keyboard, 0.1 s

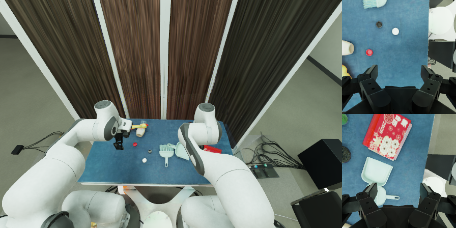R 181 779 447, 4 100 1, 11 1 -99, 74. L -262 793 461, 8 100 0, -7 1 -100, 75. Camera 1082, 2 75 66, 100 -3 0

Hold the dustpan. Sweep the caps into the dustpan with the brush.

R> a5 f7 w1 q3 l1 x6 L> d12 f7 w5 l2 x5
